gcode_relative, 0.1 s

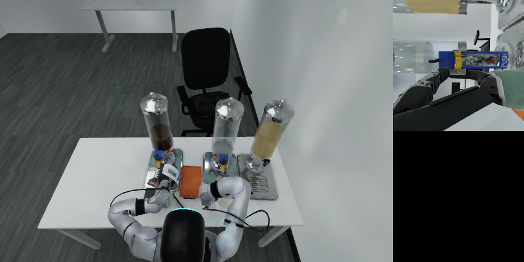R 344 -141 190, 94 -33 2, 2 -2 -100, 31, tips 12 110 169, 8 161 177, -1 112 104, -22 117 102, -41 127 102. L 323 132 156, -1 22 -98, 97 -24 -6, 66, tips 13 96 167, 19 182 178, 17 112 102, 38 117 97, 57 126 94. Camera -128 -36 1108, 65 2 -76, 4 -100 0

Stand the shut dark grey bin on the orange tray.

T1 G91 G1 X0.0 Y0.0 Z0.0 A0.0 B0.0 C0.0 S38.2
T2 G91 G1 X0.0 Y0.0 Z0.0 A0.0 B0.0 C0.0 S73.4
